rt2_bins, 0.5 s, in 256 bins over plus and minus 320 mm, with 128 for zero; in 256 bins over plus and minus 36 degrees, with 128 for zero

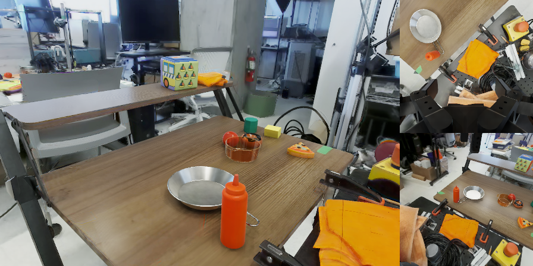R 325 3 355, -2 2 -100, -67 -75 0, 85. Camera 245 400 302, 62 -70 -37, -74 -67 4

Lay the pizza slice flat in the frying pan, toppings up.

0 140 108 105 128 128 128 0
